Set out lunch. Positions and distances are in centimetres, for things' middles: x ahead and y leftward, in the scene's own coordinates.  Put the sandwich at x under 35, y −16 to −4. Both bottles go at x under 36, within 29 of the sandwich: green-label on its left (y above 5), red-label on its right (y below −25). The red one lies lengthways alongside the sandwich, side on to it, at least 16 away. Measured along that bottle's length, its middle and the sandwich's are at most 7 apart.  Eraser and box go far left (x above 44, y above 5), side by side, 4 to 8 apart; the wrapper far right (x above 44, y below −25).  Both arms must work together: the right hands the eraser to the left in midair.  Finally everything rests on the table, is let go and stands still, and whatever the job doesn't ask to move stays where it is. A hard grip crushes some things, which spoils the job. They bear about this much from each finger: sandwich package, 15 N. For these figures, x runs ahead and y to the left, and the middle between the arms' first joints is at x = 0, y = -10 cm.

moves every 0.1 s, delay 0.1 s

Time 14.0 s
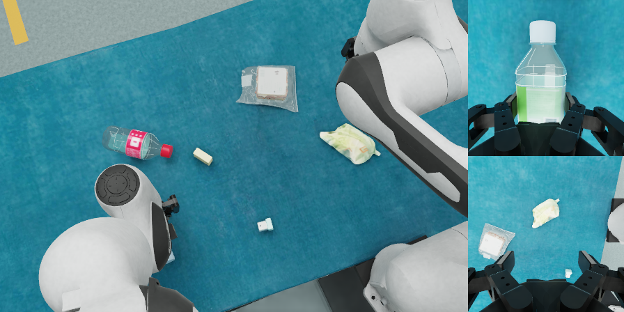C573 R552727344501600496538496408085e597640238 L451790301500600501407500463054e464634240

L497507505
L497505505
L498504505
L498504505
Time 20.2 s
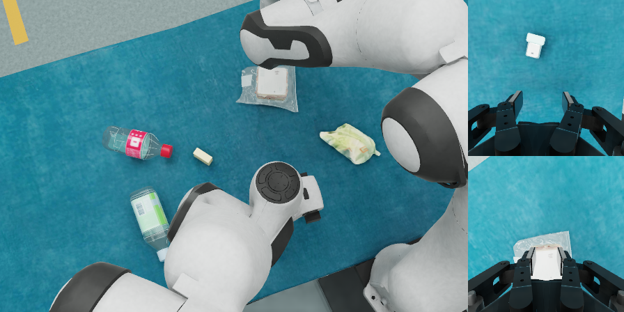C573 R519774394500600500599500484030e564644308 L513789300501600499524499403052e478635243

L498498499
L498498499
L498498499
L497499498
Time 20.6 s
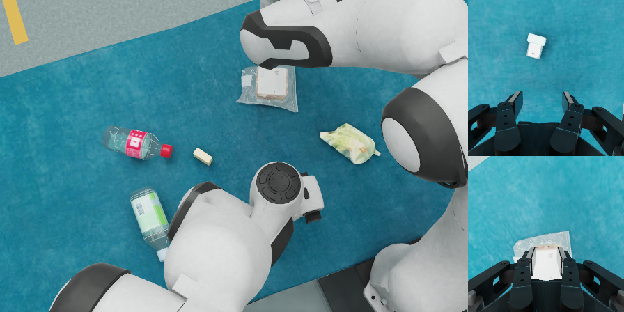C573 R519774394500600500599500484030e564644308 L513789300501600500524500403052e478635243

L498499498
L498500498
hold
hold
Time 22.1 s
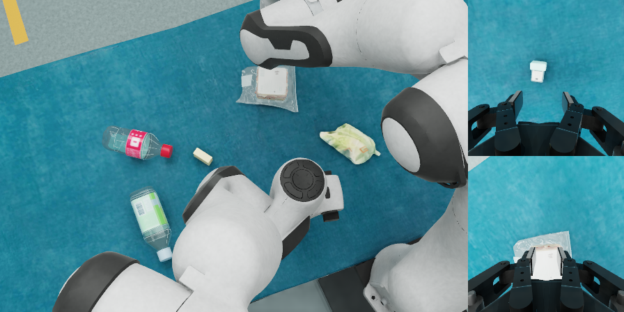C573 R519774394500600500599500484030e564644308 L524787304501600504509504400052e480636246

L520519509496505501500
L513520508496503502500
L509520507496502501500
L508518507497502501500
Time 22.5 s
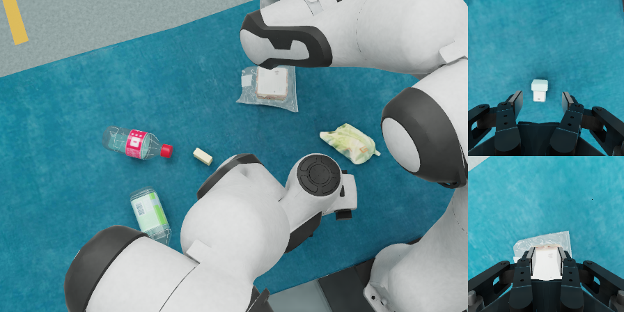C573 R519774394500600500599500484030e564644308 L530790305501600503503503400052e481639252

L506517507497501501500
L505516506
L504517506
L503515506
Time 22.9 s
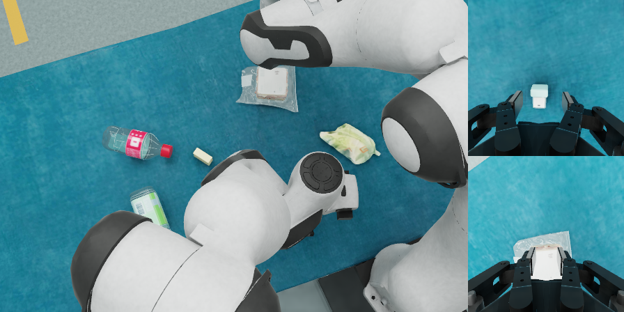C573 R519774394500600500599500484030e564644308 L530793306501600501501501400052e481640256

L503513506
L503510506
L503508506
L503507506
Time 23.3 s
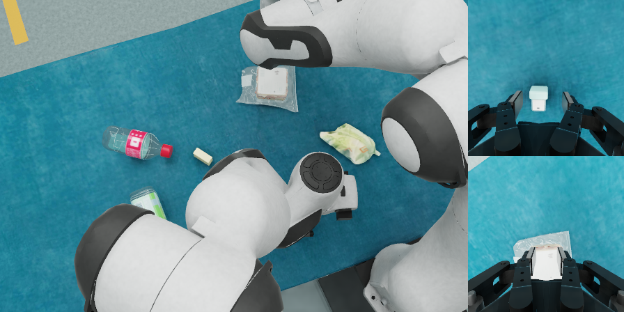C573 R519774394500600500599500484030e564644308 L530795306500600500501500400052e482641258

L503507506
L503507505
L502505503
L501503502
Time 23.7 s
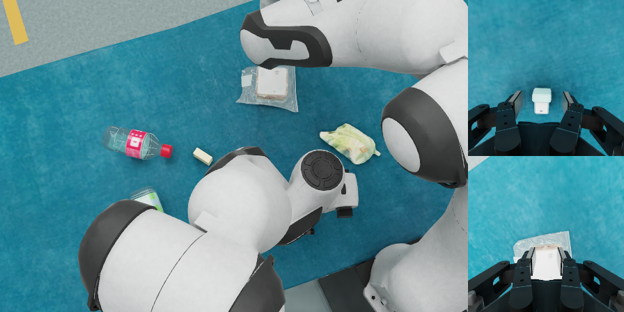C573 R519774394500600500599500484030e564644308 L531796307500600500501500400052e482642260

hold
hold
hold
L499498499
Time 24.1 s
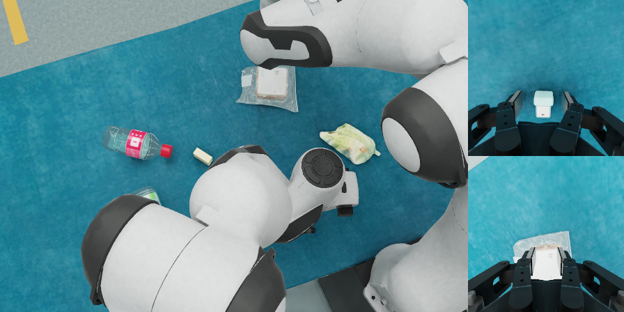C573 R519774394500600500599500484030e564644308 L532797307501600499502499400052e483643261

L499498499
L499498499
L499498499
L499498499
L499498499
L499498499
R501504502 L499498499500500501460
R503509505500498499500 L499498499500500501460
R505522511500496499500 L498499499500500501460
R507534517500494500500 L498499499500500501461
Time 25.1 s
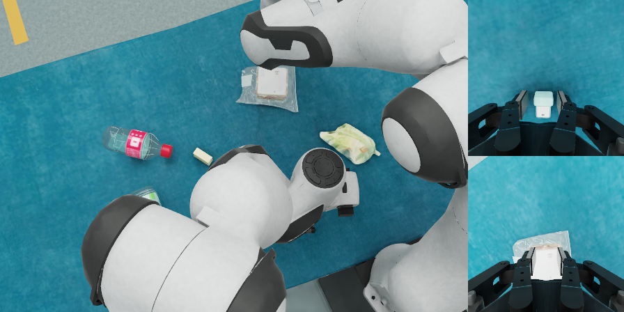C573 R520774393500600500599500484030e564644308 L532797307500600500501500400034e483643261

R506544518500493500500 L498500499500500500470
R503550519501493500500 L499500499500500500478
R498545518501495500500 L499495499500500500478
R494537516501496501500 L499490499500500500478
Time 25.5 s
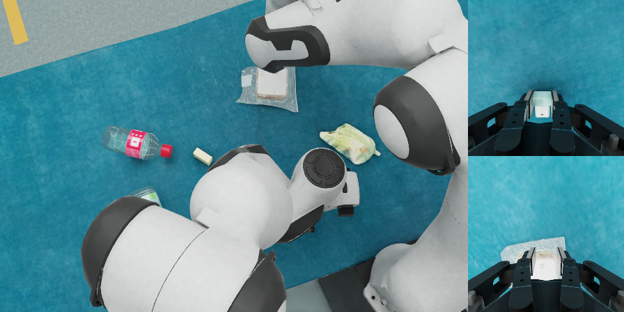C573 R523783394501600499599499487030e562647312 L532796307500600500501500400023e483643260

R493525515501496501500 L499476499
R493515515502497501500 L500466498
R493509514502497501500 L499465498
R494507513502497501500 L496466498
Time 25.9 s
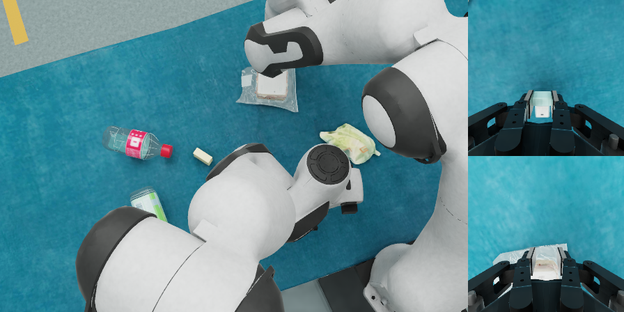C573 R523789395501600498599499488030e560650316 L532791308499600500502500400023e482640256

R494507512502497501500 L495471497
R495508511502497501500 L495476496
R496508510 L496481497
R497507507 L497485497
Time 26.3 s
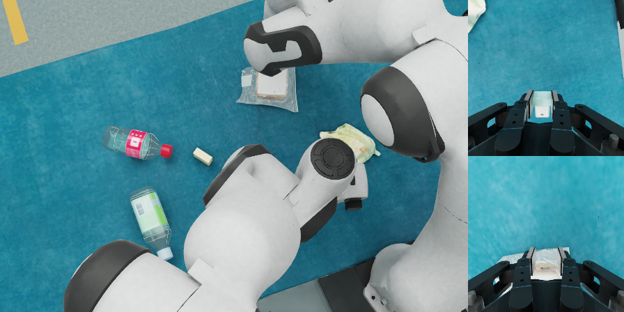C573 R522789397500600499599499489030e560651317 L532782308499600500503500400023e481637247

R498505504 L497488497
R499502502 L498492497
L498493498
R501498500 L498492498
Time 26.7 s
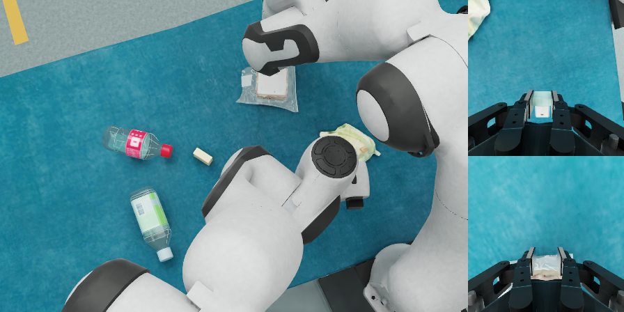C573 R521791398500600500600500491030e559652319 L532778308499600501502501400023e481635242

R501497499 L499491498
R501498499 L499492498
R501498498 L499494498
R501498498 L499497498
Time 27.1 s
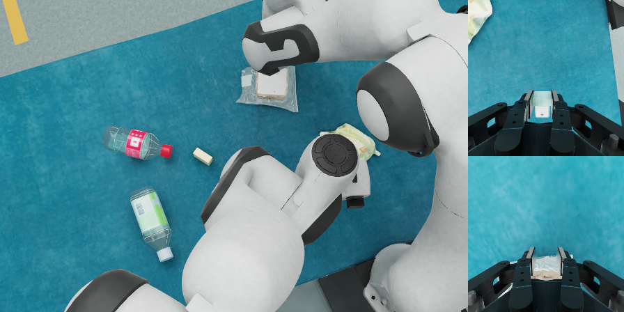C573 R521791399500600500600500491030e559652319 L531776308499600501502501400023e481635239

R501498498
R501498498
R501498498
R501498498
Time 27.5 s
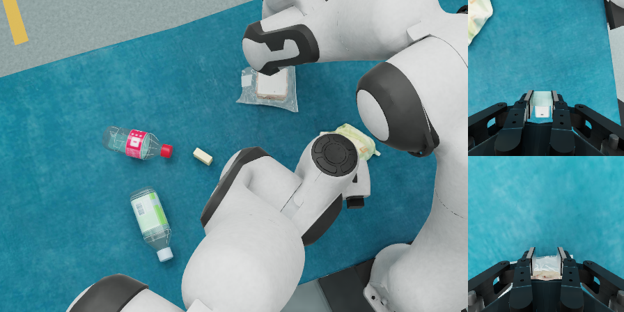C573 R521791399500600500600500491030e559652319 L531775307499600500502500400023e481634238

R501498498
R501498498
R501498498
R501499498
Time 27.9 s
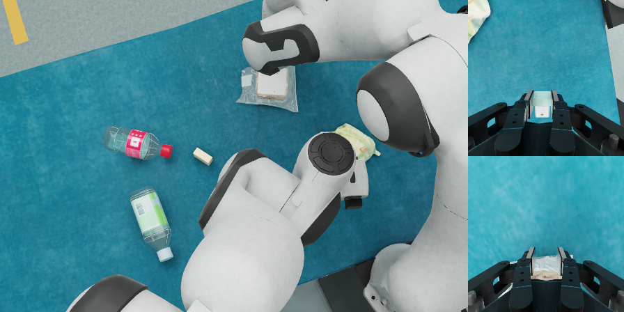C573 R521791399500600500600500491030e559652319 L531775307500600500501500400023e480634238

R501499497
R501500497
R501500498
hold
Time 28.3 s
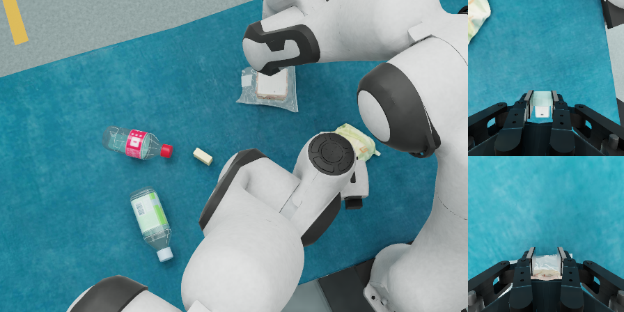C573 R521791398500600500600500491030e560652319 L531775307500600500501500400023e480634238

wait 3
L495500502500497500490
L489500503500495500490
L475500505500490500490
L464500506501485500490
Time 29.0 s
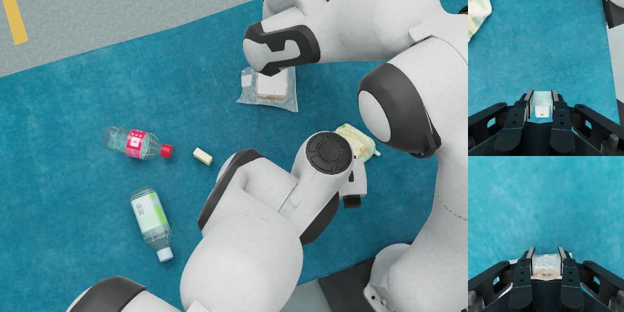C573 R521791398500600500600500491030e560652319 L530775307500600499504499400023e480634238

L455500507501482500490
L451500508501480500490
L451499508501479500490
L452499507501479501490
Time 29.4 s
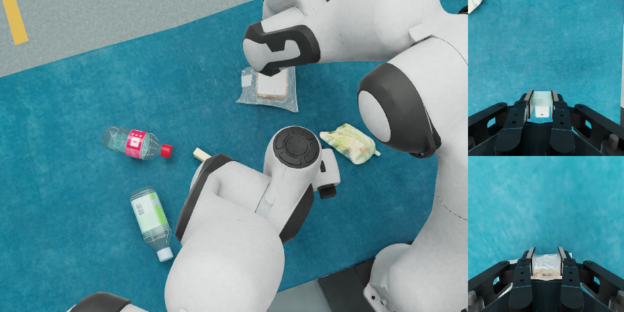C573 R521791398500600500600500491030e560652319 L517776309501600499520499402023e479633235

R499500495 L453499507501479501490
R497500490 L453499507501479501490
R495500479 L454500507501479500490
R493500470 L453500507501478500490
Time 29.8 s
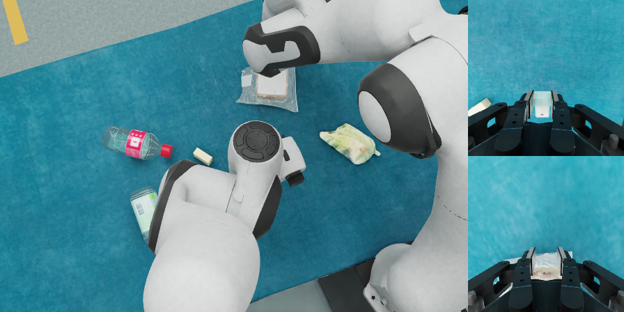C573 R521791397500600500600500491030e560652318 L502776312500600499539499408023e477633233

R492499464 L453500507501478500490
R491498462 L454500507501478500490
R491498461 L454500507501479500490
R492497461 L454500508501479500490
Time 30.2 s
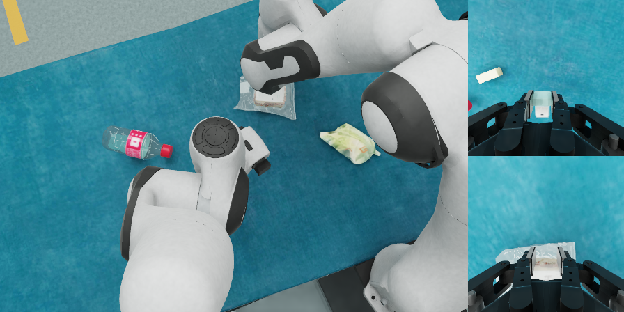C573 R519791387501600499600499491030e560649314 L488776314500600499557499418023e475633232

R492497461 L454500508500479501490
R493497461 L454500508500479501490
R492498462 L454501508500479501490
R492498462 L453501509500479501490
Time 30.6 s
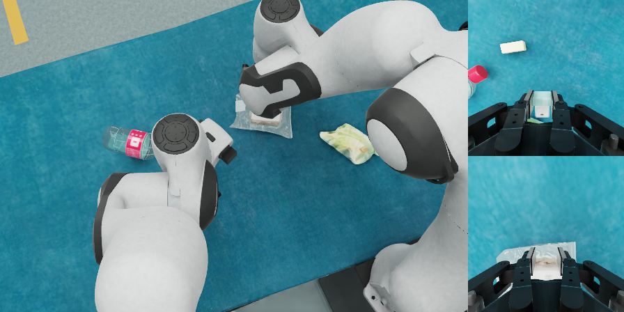C573 R516791376501600499600499491030e560646309 L474776316501600500573499432023e472633233

R492498463 L452502510500480501490
R492498463 L452502512500480501490
R492497463 L452503514499480501490
R492497463 L452504515499480501490
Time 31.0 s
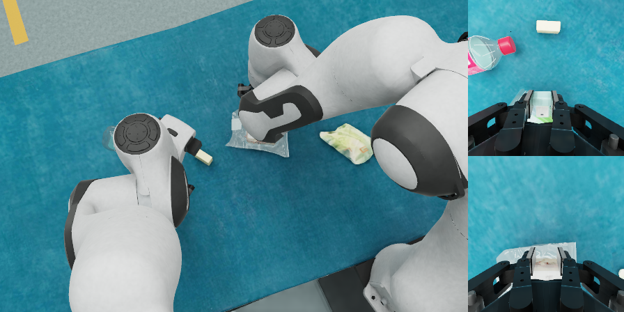C573 R514792365501600499600499491030e560643305 L460775317501600501585500448023e470633233

R491497463 L452505516498479501490
R491497463 L451506515498479501490
R491497463 L451507515498479500490
R491497463 L450507514498480500490
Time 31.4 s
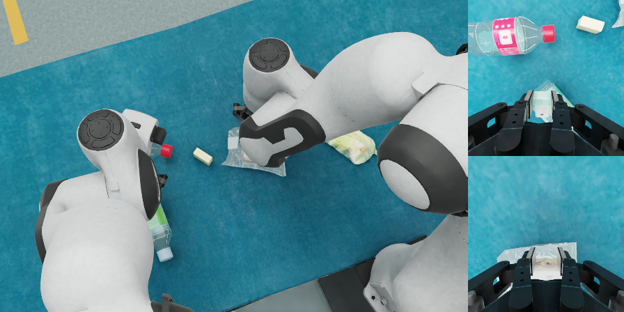C573 R511791354501600499600499491030e560641300 L446774320500600502594500467023e466633236

R491497464 L450507514497480500490
R491497464 L449507514497480500490
R491498464 L449508514497480500490
R491498464 L449508513496480500490
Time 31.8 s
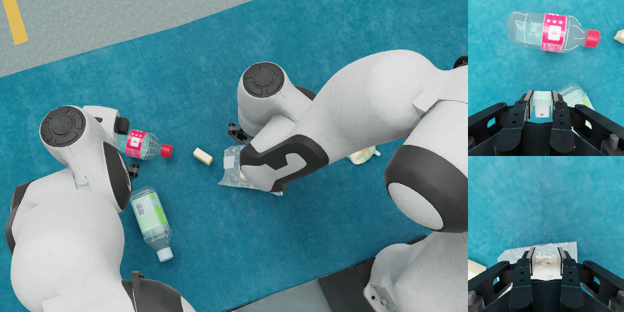C573 R509791343501600499600499491030e560639295 L432774323501600503599500487023e462634240

R492498469 L448508512496479500490
R493497475 L448508512496479500490
R495497486 L448511512496479500490
R496497494 L448514511495480500490
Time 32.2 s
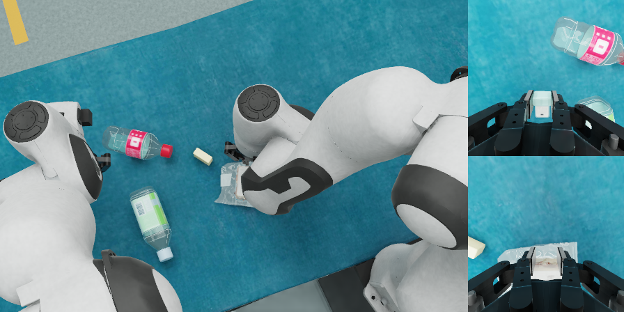C573 R507791333501600499600498491030e560638292 L418774325500600504600499507023e457636245

R497498499 L451523510495480500490
R497499500 L453530510495480500490
R497499500 L463539509496483500490
R498500500 L471541508496487500490
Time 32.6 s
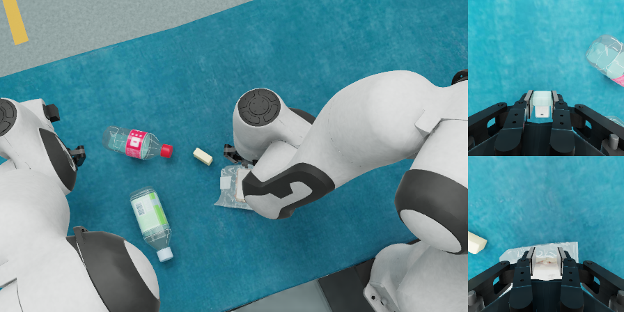C573 R506791332501600500600499491030e560638291 L405778327501600503596499527023e451639251

L478540508497490500490
L484531508498494501490
L488526508498496501490
L490523507498497501490
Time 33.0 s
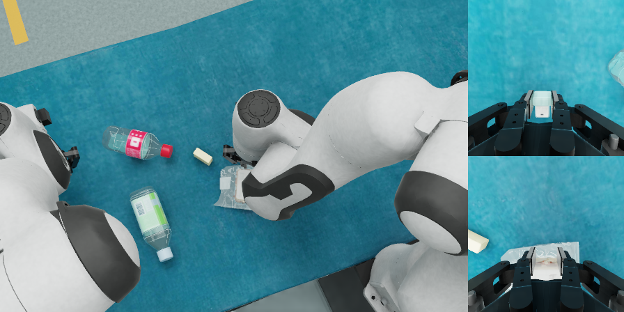C573 R506791332500600500600500491030e560638291 L401787328501600501594499534023e445643257

L491521506499497501490
L491520505
L492519505
L492518504
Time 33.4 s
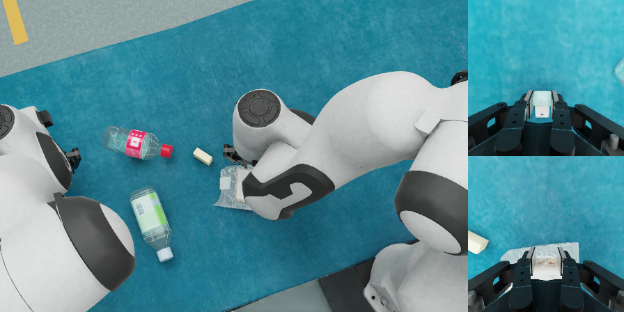C573 R506791332500600500600500491030e560638291 L401791328501600501594499535023e444645260

L492518505
L492518505
L492516505
L492514504
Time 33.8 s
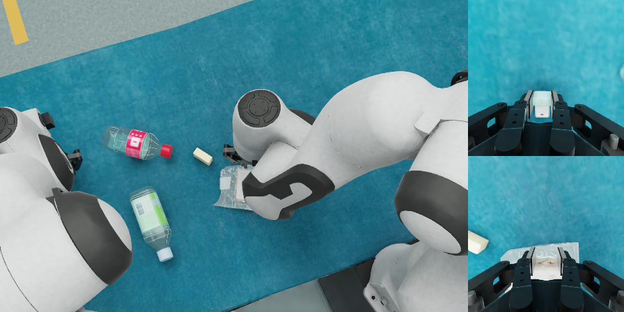C573 R506791332500600500600500491030e560638291 L401794328501600501594499535023e443647262

L492511504
L492509504
L492508504
L492508504
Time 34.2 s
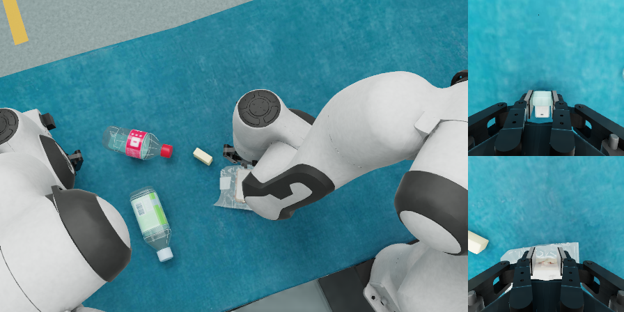C573 R506791332500600500600500491030e560638291 L400795328501600501593499536023e442647263

L494508504
L496507503
L499504502
L500503501
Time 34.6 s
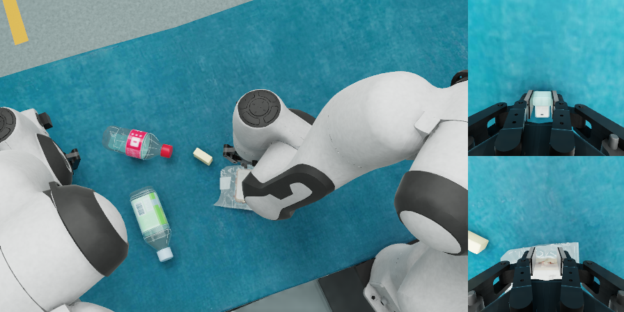C573 R506791332500600500600500491030e560638291 L398796329501600501593499538023e441649264

L501503500
L501503499
L501503499
L501503499
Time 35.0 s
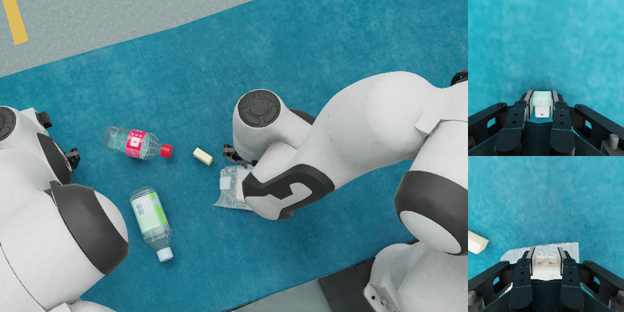C573 R506791332500600500600500491030e560638291 L398796329500600501593499538023e441649264

L501503499
L501503499
L501503499
L501503499
L501503499
R501496503 L501503499499500500518
R501492506 L501503499499500500518
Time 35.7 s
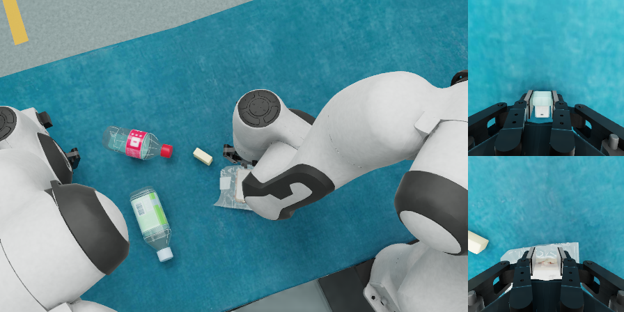C573 R506791332500600500600500491030e560638291 L398796329500600501593500537023e441649265

R502481511499497500520 L501503499499501500518
R503470515499494500520 L500500500500501500510
R501463514499486499516 L499490501
R499461511500480499507 L498484501
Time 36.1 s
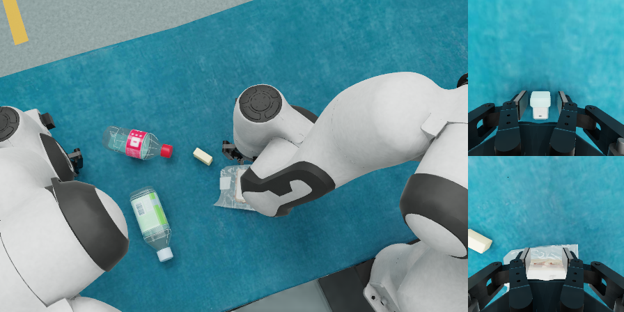C573 R506788334499600500600501494046e562637289 L399798329501600499593500537040e441650265

R491467506500477499500 L499470500500500500540
R485475503499476499500 L500456498500500500540
R486483501498481498500 L502455496499500500540
R483489502498481498500 L503447494499500500533
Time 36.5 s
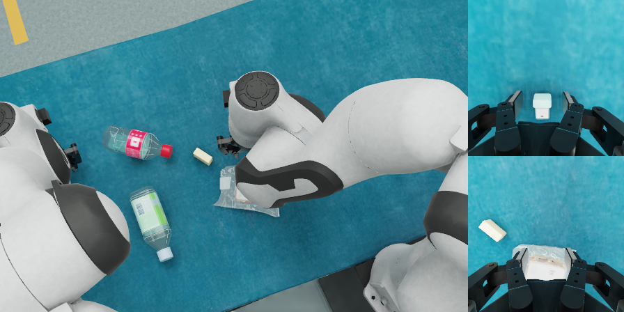C573 R502779337498600502599501516050e566635285 L398793331500600501593500537056e442648264

R480492503498480498500 L505444492499500499524
R482495503498483498500 L506452491499500499515
R478498503498481498500 L506459490499500499506
R474500503498478497500 L507467490
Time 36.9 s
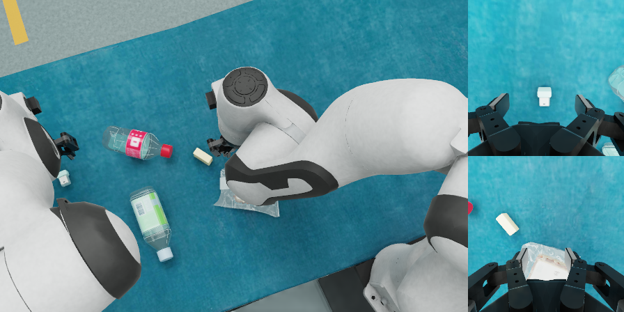C573 R497776337498600502594501534050e566635285 L397781332499600501593500537085e446643258

R470502504498475497500 L507477489
R467502505498473497500 L508484489
R468503506499473497500 L507488489
R471504507499475497500 L507490489
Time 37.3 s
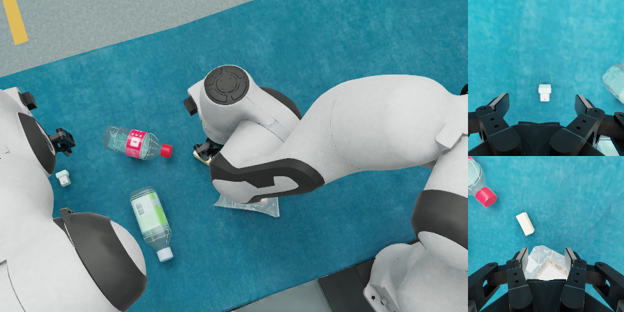C573 R489776337497600501583502555050e562636287 L397777332499600501593500537085e448641255

R477504506499479496500 L507491489
R481505506499482496500 L507491489
R484505506499485496500 L507491491
R486504506499487497500 L505492493
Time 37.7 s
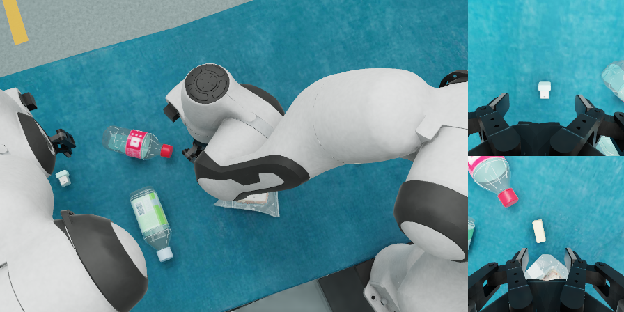C573 R482777338497600501571501571050e559638290 L397776331500600500593500537085e448641254

R487504506499488497500 L504495495
R489503505499489497500 L502498497
R490504505499489497500
R491505505499489497500 L499502501
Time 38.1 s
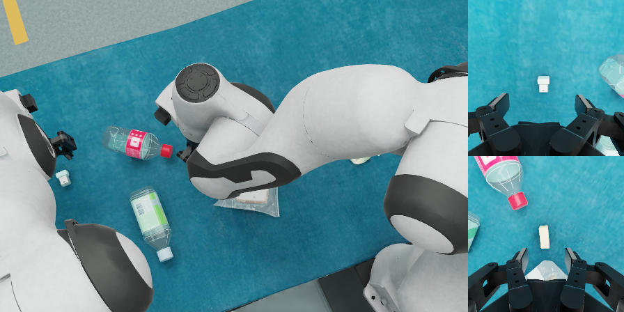C573 R479778338497600501563501578050e556640292 L399774329500600500593500537085e450639251

R494505505499492497500 L499503502
R496504505499495497500 L499502502
R498502505500497497500 L498502502
R499501505500498497500 L498502502
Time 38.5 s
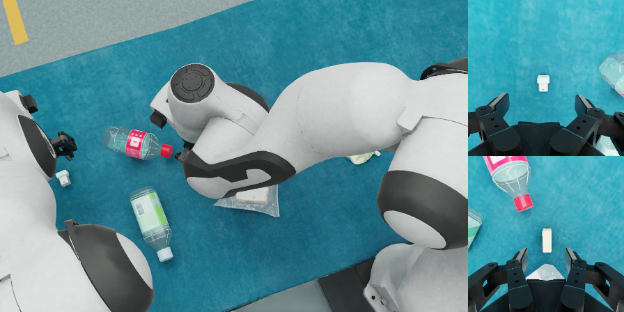C573 R477779338497600500558501582050e555640293 L399774329500600500593500537085e450639251

R499500505500498497500 L498502502
R499500505500498497500 L498502502
R499500504 L499502502
R499501503 L499502502
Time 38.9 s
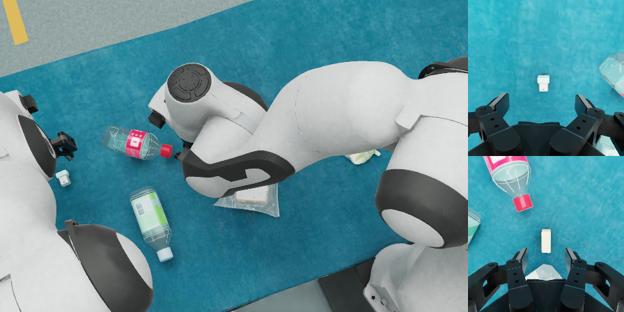C573 R477779339499600501556500583050e555641294 L399774329500600500593500537085e450639251

R500501502 L498502503
L498501503
L498500503
L498500503
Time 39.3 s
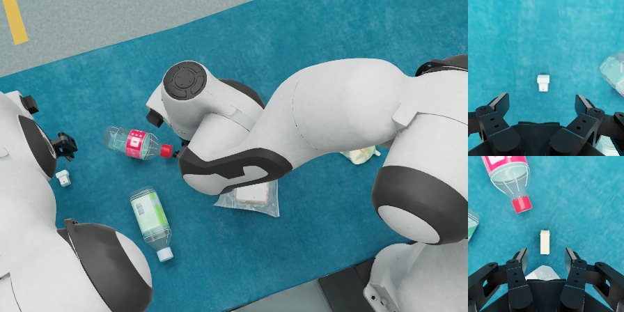C573 R477779340500600500556500583050e554641294 L399774329500600499593500537085e450640252

L499500502
hold
hold
hold
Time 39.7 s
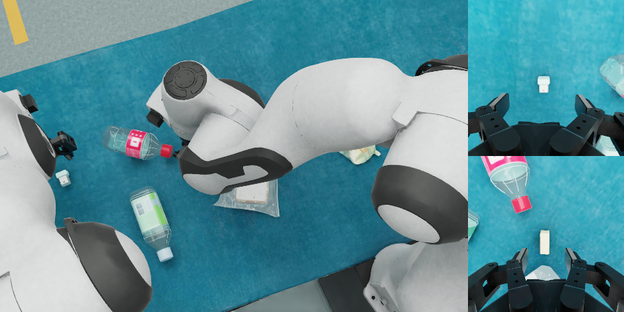C573 R477779340500600500556500583050e554641295 L399774329500600500593500537085e449640252

hold
R501504499
R501509498
R500521498
R500529497
